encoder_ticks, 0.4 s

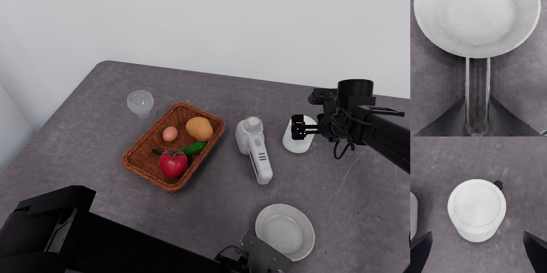R joints 3 104 75 -18 -7 -6, 489 -265 128, 65 13 -75, 19 -98 0, 87. L joints -82 121 79 -24 -30 -51, 136 -152 25, 50 -28 -82, -44 -90 3, 21. Camera -24 -58 631, 65 11 -75, 17 -99 0
2084,3232,2899,1847,1971,1975,87,1111,3429,2952,1771,1705,1468,21

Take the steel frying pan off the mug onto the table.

2085,3237,2903,1853,1971,1977,88,1110,3435,2951,1761,1691,1465,0
